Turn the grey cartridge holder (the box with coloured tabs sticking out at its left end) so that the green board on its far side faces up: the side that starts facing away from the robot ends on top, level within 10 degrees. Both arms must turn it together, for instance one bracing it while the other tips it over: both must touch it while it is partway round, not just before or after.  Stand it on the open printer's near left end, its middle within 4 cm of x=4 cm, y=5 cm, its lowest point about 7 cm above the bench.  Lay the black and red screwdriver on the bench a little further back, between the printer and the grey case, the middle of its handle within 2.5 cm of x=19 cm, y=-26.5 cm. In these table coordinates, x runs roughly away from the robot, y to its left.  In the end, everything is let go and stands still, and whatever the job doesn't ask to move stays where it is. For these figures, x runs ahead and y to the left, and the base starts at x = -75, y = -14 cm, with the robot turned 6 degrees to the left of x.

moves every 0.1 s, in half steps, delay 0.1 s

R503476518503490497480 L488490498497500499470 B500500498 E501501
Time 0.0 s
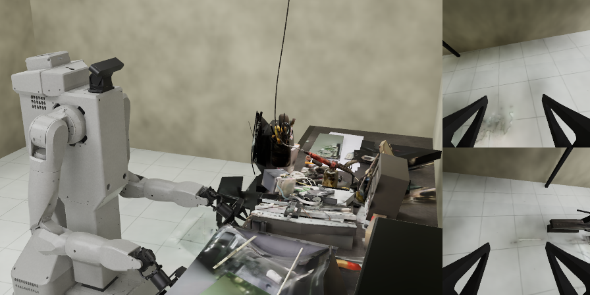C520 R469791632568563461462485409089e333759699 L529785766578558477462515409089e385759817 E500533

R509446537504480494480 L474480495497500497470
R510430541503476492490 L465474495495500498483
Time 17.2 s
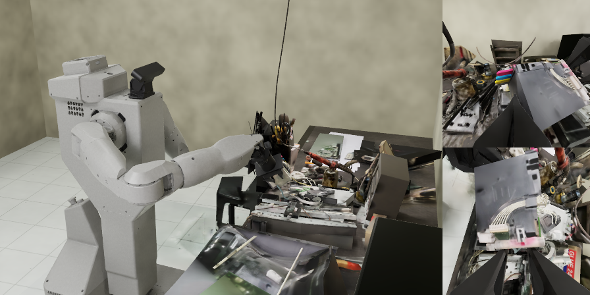C520 R554692690548574546587452487031e443664598 L555692719589503454454501411000e463741829 E500533

R470494547503486464500e473538487 L472504464496518491500
R468496548503486464500e472542490 L473506466496518491500
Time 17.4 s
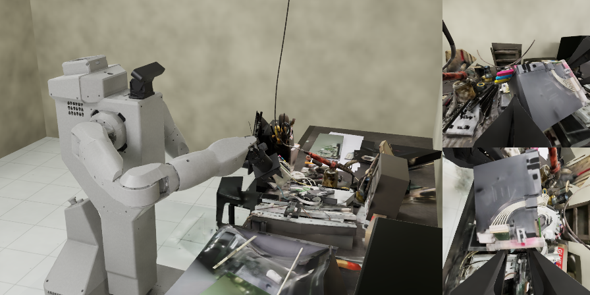C520 R555691689558568544579440488031e440667596 L555691719589499454454502411000e463741831 E500533

R467502550502484467500 L474510468499518492500
R465502551502484467500 L474510468499516492500
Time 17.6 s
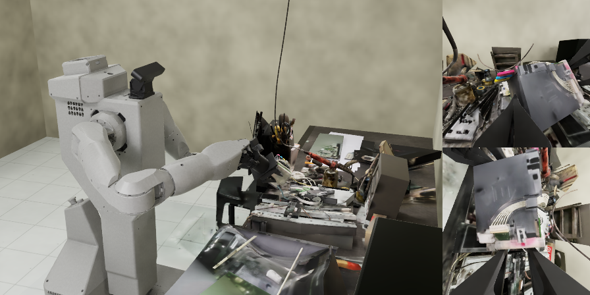C520 R555691689565562544573432489031e437669595 L555691719589496454454503411000e463740832 E500533

R465500551502484467500 L474506469499516492500
R467504550501484465500 L476508469499516492500
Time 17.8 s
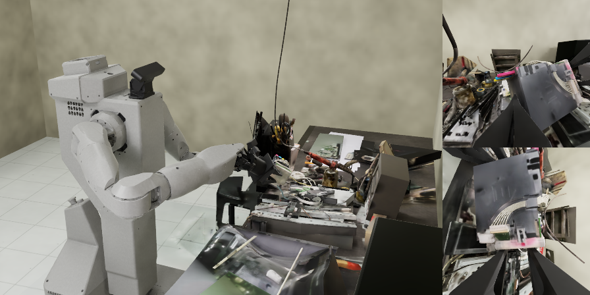C520 R554690689572554543563423491031e434672594 L555691719588492453454505411000e463740833 E500533

R467510550499484466500 L478512468499516492500
R467514550500484468500 L479514470499514492500
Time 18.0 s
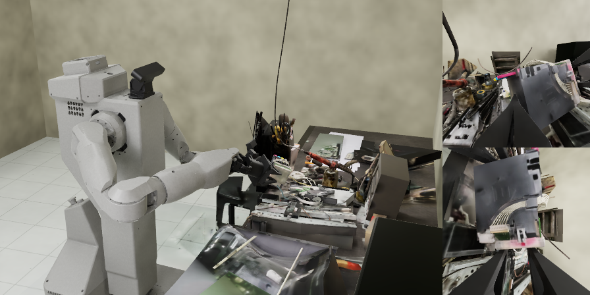C520 R554690689581542541549413493031e431675593 L555692718588488453454506412000e462739834 E500533

R467516552500482468500 L479512470500514489500
R467520552500482468500 L479512470500516489500
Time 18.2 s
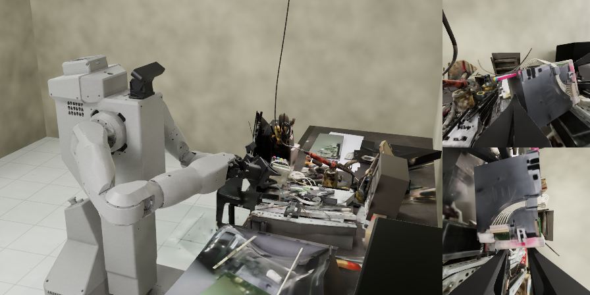C520 R554690689586532541537407495031e428677592 L555693718587485453454508412000e462739835 E500533

R467526552498484468500 L479516470500516489500
R466528555499484477500e489544509 L480518472501514491500
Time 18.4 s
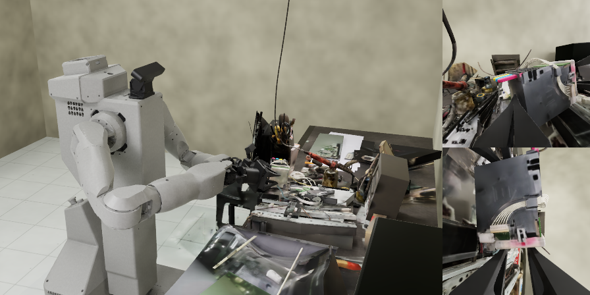C520 R554691689588524540527404497031e427680592 L555694718586483453454509412000e461739836 E500533

R468532554499482483500e493542509 L478518472500514494500
R468528554503482490500 L477514470500514496500
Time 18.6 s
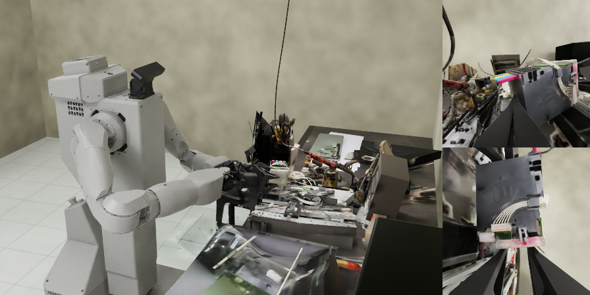C520 R554693689590515540517401499031e425684593 L556697718586480453454510412000e461739837 E500533

R472530553501484497500 L476514469500514496500
R473524550501484502500 L474508469499514498500
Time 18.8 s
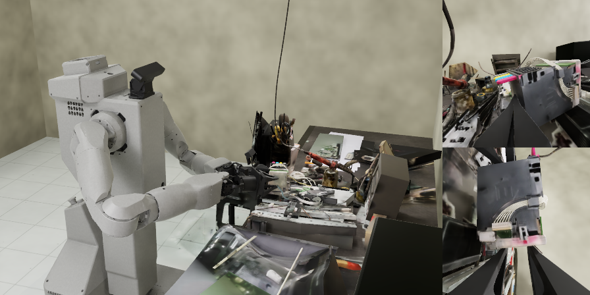C520 R553695689590513541515401499031e424685593 L556698718586480453454511412000e460739837 E500533

R474520552501484502500 L474504469499516498500
R476518551503484503500 L474504469499516498500
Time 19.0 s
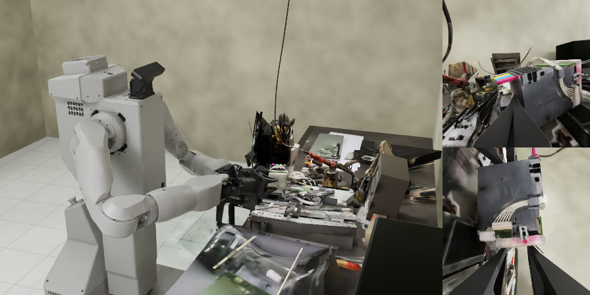C520 R553697689590513541514401500031e424686593 L556700718586480453454511412000e460739837 E500533

R476522551503484503500 L474508469499514498500e488510492
R476524551503484503500 L474510469501514497500e486510493
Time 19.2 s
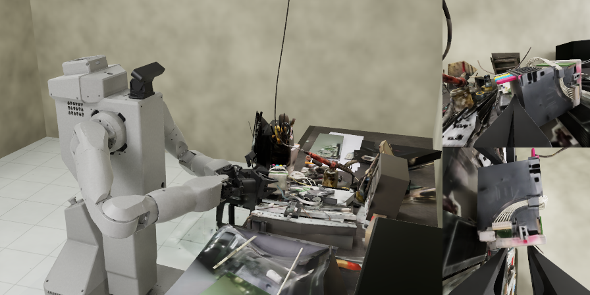C520 R553698689590513541514401499031e424686593 L556701718586479453454511412000e459739837 E500533

R477518550502486504500 L474504469499514498500
R477516550502486504500 L474500469500516500500
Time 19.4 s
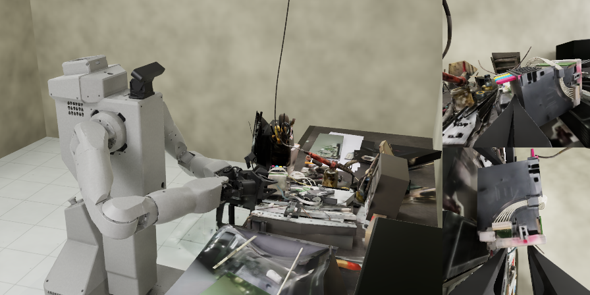C520 R553698689590512541513401499031e424687593 L556702719586479453455511412000e458740836 E500533

R477516550502486504500 L474500469500516500500
R477514550502486506500 L474498469500514500500
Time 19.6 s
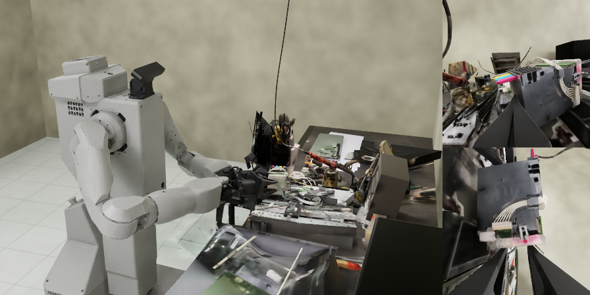C520 R553698689590511541513401499031e424687593 L556702719586479453454511412000e458740836 E500533

R477514550502486506500 L476498469500514500500
R477514550502486506500 L476500469500514500500
R477514550502486506500 L476500469500514500500
R477514550502486506500 L476500469500514500500
R482514535502486506500 L482500482500514500500
R487514521502486506500 L490500496500514500500
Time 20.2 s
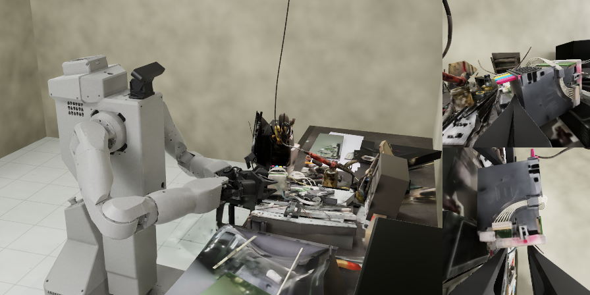C520 R553698689590511542513401499031e424687593 L556702719586478453454511412000e458740837 E500533

R488514513502486506500 L494498502502514499500
R492514501500490506500 L496498506502510499500
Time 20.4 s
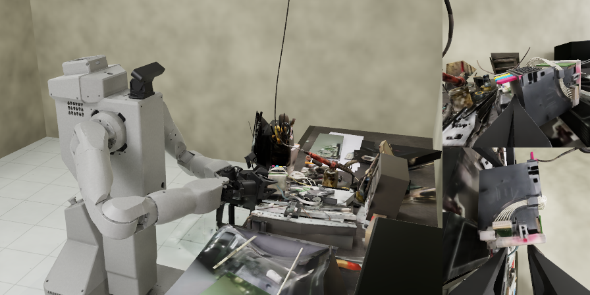C520 R553698690589511545513401499031e423687593 L556702719584478451452511413000e458739838 E500533

R495512489500496504500 L497498510500506500500
R497510477 L496496512
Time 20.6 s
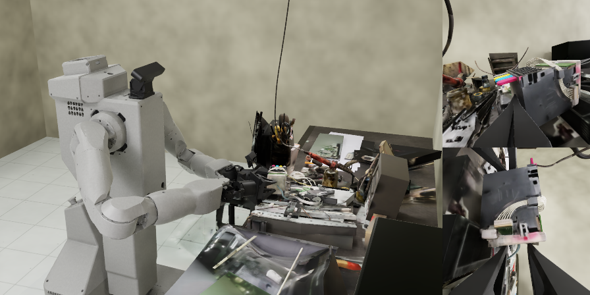C520 R552699691587512548514401499031e423687593 L556701720583478448449511415000e458738840 E500533

R488484470508510510500 L470500517
R480458456518522517500 L442502522
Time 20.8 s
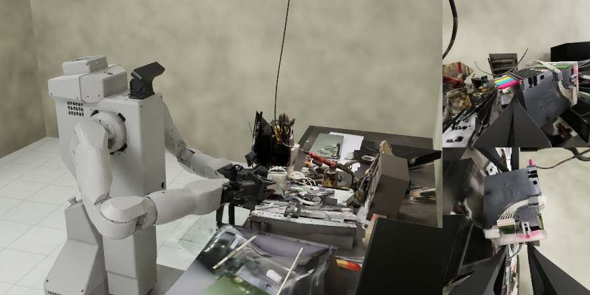C520 R551700690587514548516401498031e422686592 L555701721582478448449510415000e457737841 E500533

R483460470515518509500 L450506516
R482468473515516509523 L448508510
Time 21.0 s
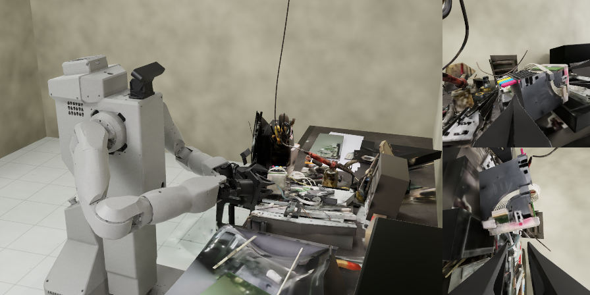C520 R549693686590515542521403490031e419685591 L548701723582478447448510415000e454736845 E500533

R477480464518522517523 L441498515
R479490476514516514514 L450494510
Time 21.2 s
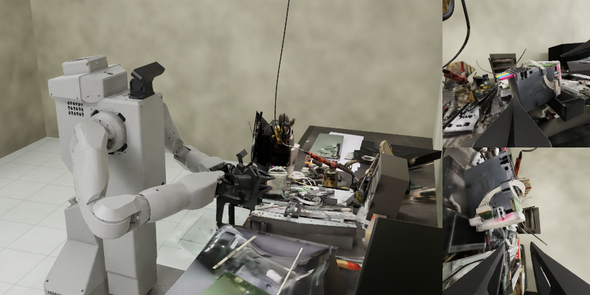C520 R548693684591517538524404484046e418685590 L545700724582478447448510415000e451735847 E500533

R481490475513518510500e480514498 L449502508e462498518
R483496470519524516500 L444496510e459498517
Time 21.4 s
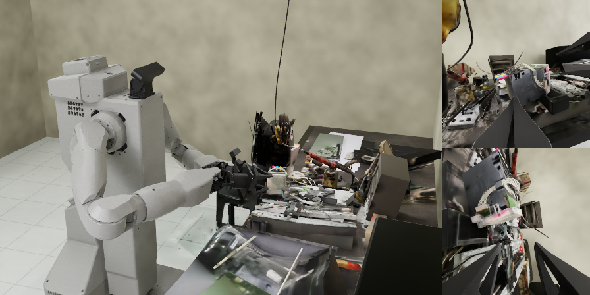C520 R546690680593519532527406477054e415686589 L540700725582478447448511415000e448734849 E500533

R484504481514516514500 L451494507
R481506484513514512500 L447500502
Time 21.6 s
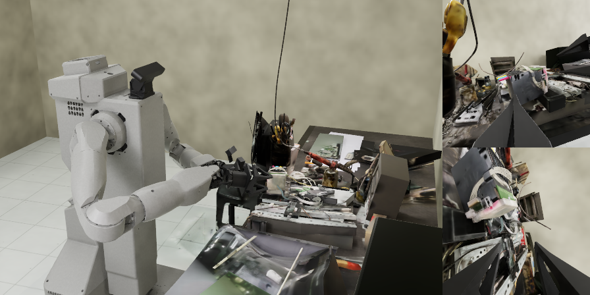C520 R544690679594522528530410469054e415687590 L533698725582477447448510415000e445734850 E500533

R481506469519522516500 L443494508
R487504473513518512500 L451490507
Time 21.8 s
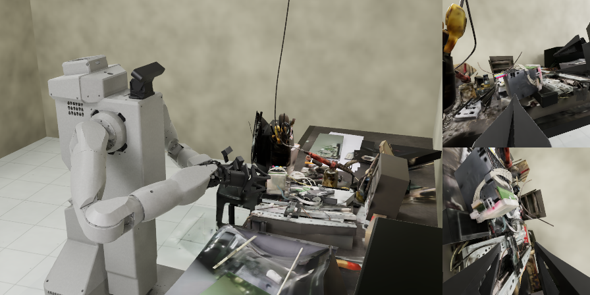C520 R543690677594524524531412464054e414688590 L531698726582478448448510415000e443734851 E500533

R482506477513516512500 L477502501503502501540
R479508470519522516500 L499508503503500501540
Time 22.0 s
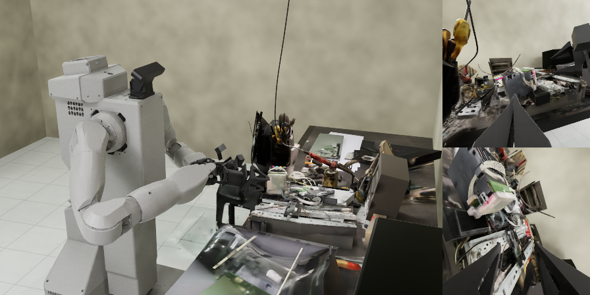C520 R542690675594527519533416457054e412690590 L526697726582478447448510415004e441733853 E500533

R475506465523528519500 L501504502502500499540
R475512465524528521500 L501500502500500500535
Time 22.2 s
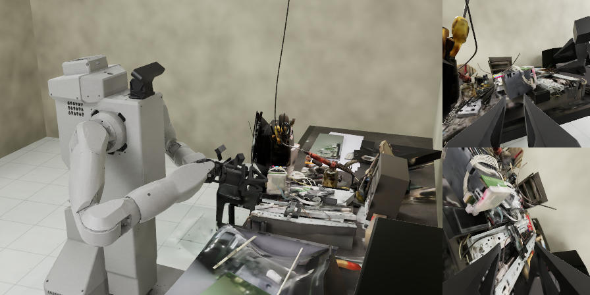C520 R540690671594530513533421448054e411691590 L525697726582478447447510415036e441733853 E500533

R477514470524526521500 L503500501500500500522
R477516470524526521500 L501500502502500499510
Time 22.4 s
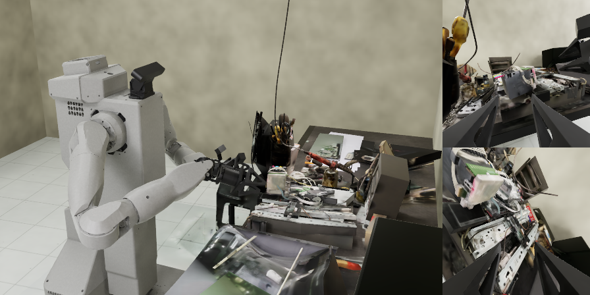C520 R538690667593536506532428439054e410694591 L526697726582478447448510415058e441733853 E500533

R477520475524524521500e501452480
R478510468524524521500 Le494504496
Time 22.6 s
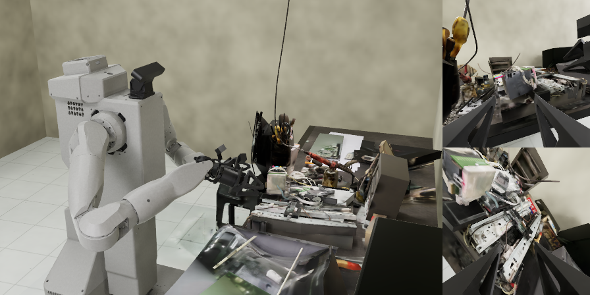C520 R536694666591542502532436430054e410694591 L526697726582478447448511415063e441733854 E500533

R484494446521530515500 Le493506494
R487498443519532516500e492456481
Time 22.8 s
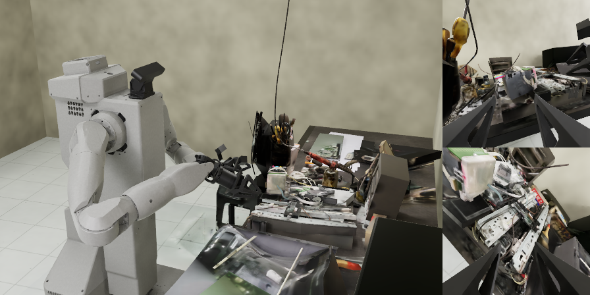C520 R534693661587549497527446420054e410688589 L526697727582478447448511415063e441733854 E500533

R485516452521528520500e493470488
R486520456523526519500
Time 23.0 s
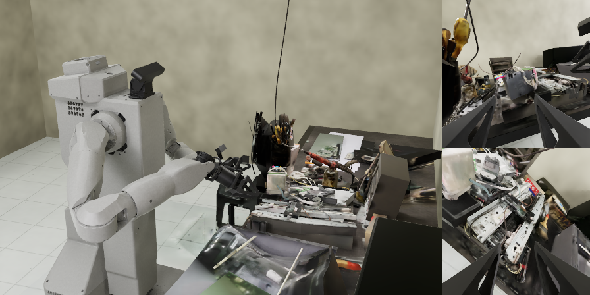C520 R532696659584554494524453415054e410686588 L526697727582478447448511415063e440733853 E500533

R493512447521528515500
R490528450523528519500
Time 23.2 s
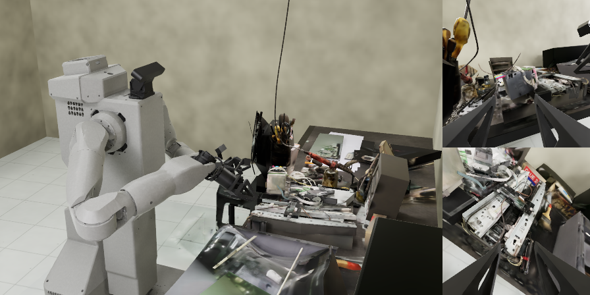C520 R531696653579560490517462409054e409685587 L526697727582478447448511415063e440733853 E500533

R487536453524526521500e491470489
R488532455524526521500e491456484
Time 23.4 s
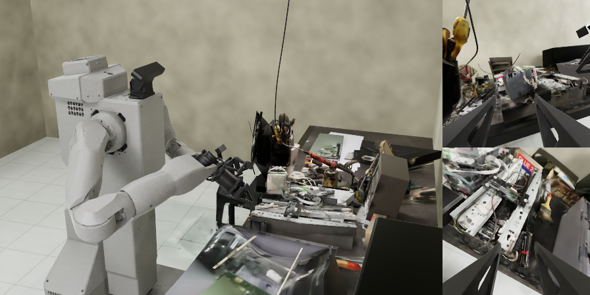C520 R530699650575565488512469406054e409685587 L526697727582478447448511415063e440733853 E500533

R491516447522528517500e491450484
R501494444515526509500
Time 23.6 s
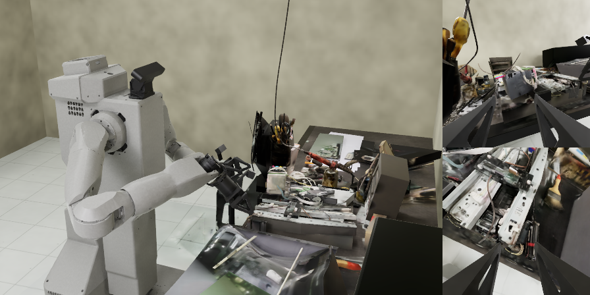C520 R527705647566574489505481402054e408681586 L526697727582478447448511415063e440733853 E500533

R499500460512520508500
R496506480507510508500e497442486
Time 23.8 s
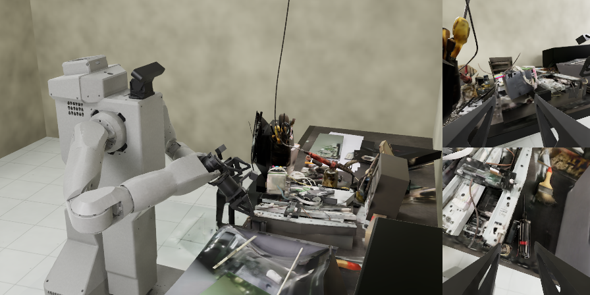C520 R527706643563576487499484401054e408676584 L526697727582478447448511415063e440733853 E500533

R500494478506510504500e498452490
R504486477508510503500
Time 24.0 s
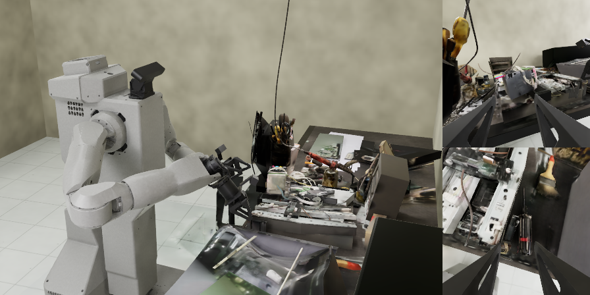C520 R527707642561578487497486401054e408672583 L526697727582478447448511415063e440733853 E500533

R501492476508510503500
R497504477507510506500e495468493
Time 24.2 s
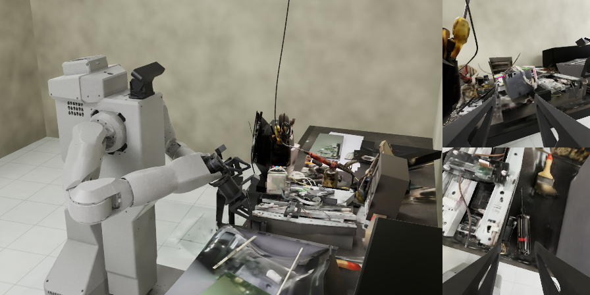C520 R527705641560579488494490401054e408669583 L526697727582478447448511415063e440733853 E500533

R496508480507510506500e495462493
R500498478506510504500
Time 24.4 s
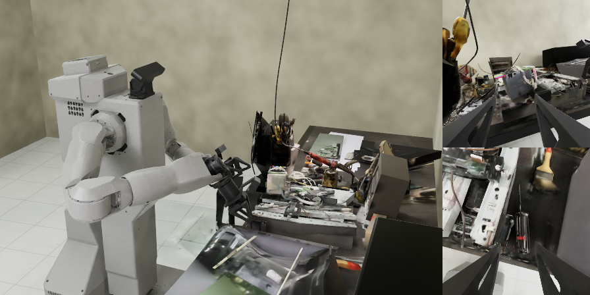C520 R526709640557581488492491401054e407668583 L526697727582478447448511415063e440733853 E500533

R505484481504508500500
R502492488
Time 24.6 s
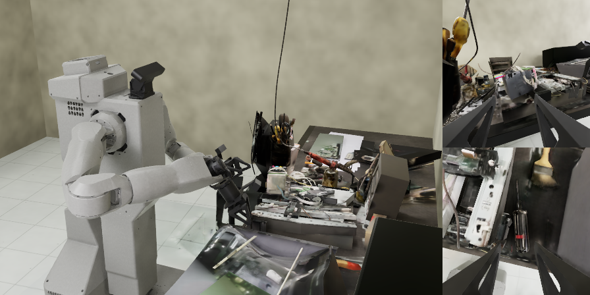C520 R526708638556582488489493401054e408665582 L526697727582478447448511415063e440733853 E500533

R500500494e497482497
R498500496e497482497
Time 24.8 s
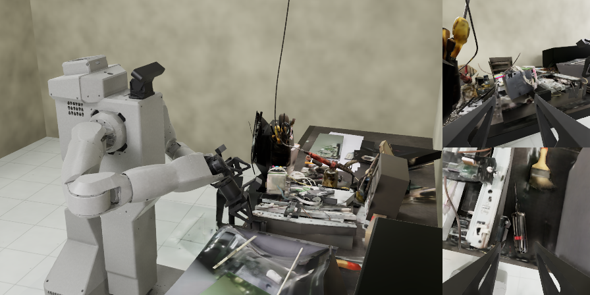C520 R527707638556582488488493401054e408664582 L526697727582478447448511415063e440733853 E500533

R500494496
R505486496
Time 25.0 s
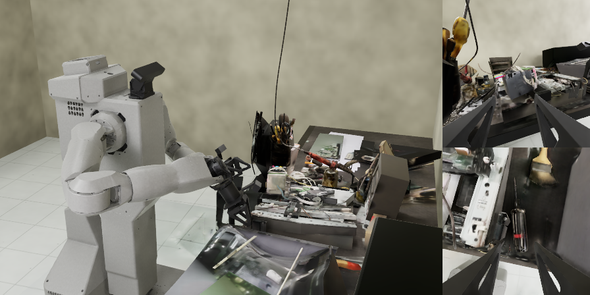C520 R526707638556582488488493401054e408663582 L526697727582478447448511415063e440733853 E500533

R498502496
R497506497
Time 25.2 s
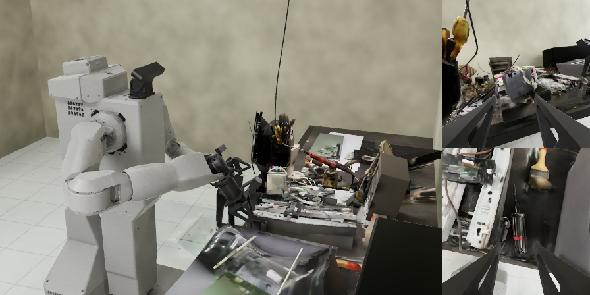C520 R527706638556582488488493401054e408663582 L526697727582478447448511415063e440733853 E500533

R498504496
hold
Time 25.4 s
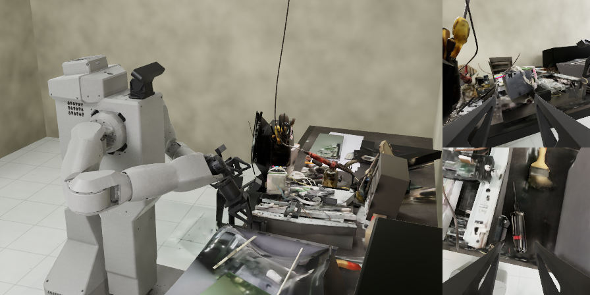C520 R526707637556582487488493401054e407663582 L526697727582478447448511415063e440733853 E500533

hold
hold
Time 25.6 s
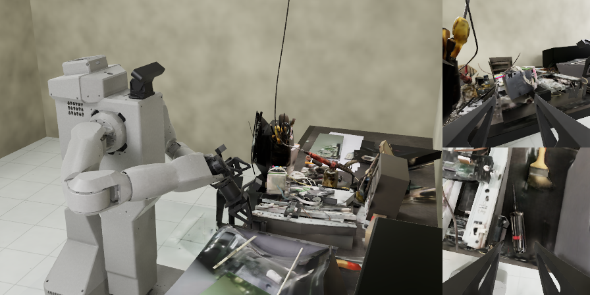C520 R527707637556582487488493401054e407662582 L526697727582478447448511415063e440733853 E500533

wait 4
R499528492497492499495
R498554484494484500495
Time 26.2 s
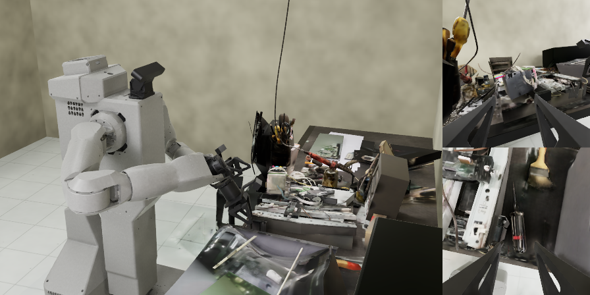C520 R527707638558581489490494401053e407663582 L526697727582478447448511415063e440733853 E500533

R491568473493486503500
R490548480495492504500
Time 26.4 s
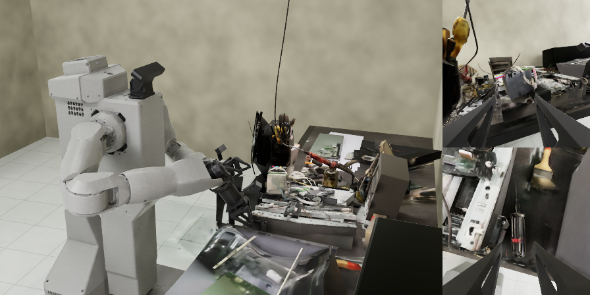C520 R527712636558581490494492401049e405664582 L526697727582478447448511415063e440733853 E500533

R499532492
R507526497
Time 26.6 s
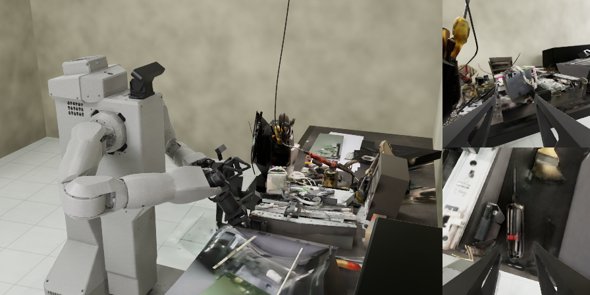C520 R526718634556582490497490401049e404666582 L526697727582478447448511415063e440733853 E500533

R507530497
R504524500
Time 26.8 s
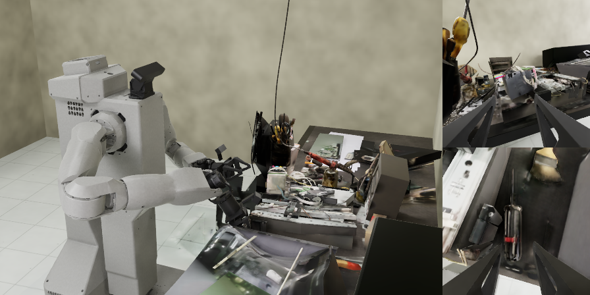C520 R526719633557581490497490401049e403666582 L526697727582478447448511415063e440733853 E500533

R504522505
R507516506
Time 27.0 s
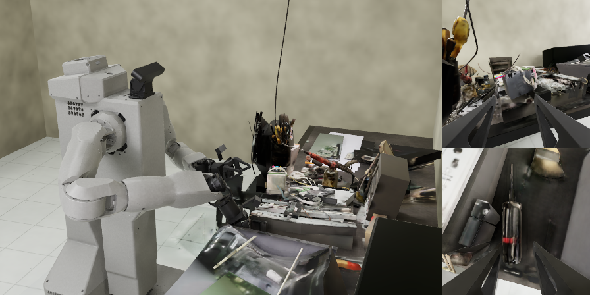C520 R527722632557582490497490401049e404667582 L526697727582478447448511415063e440733853 E500533

R506518504
R504520505
